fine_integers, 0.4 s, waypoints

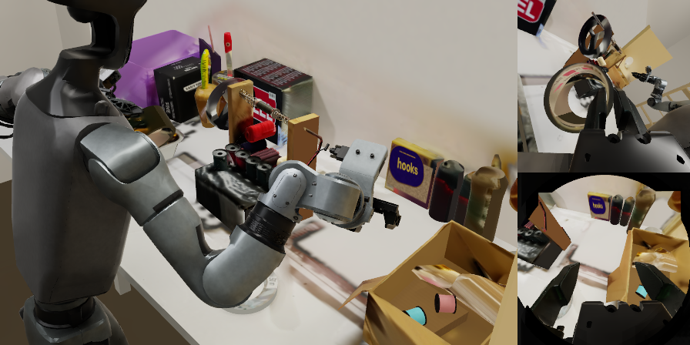R 310 -262 193, 72 36 -60, 42 -91 -4, 82. L 190 252 178, 67 -73 -10, -44 -51 74, 10. Camera -225 -757 708, 48 69 -53, 82 -57 0
31023,-26165,19253,-25689,-5391,-12682,8180,18962,25187,17778,17966,63,10943,975

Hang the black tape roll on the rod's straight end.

31025,-26176,19255,-25690,-5390,-12683,8180,29324,28187,21679,14267,4284,10894,0
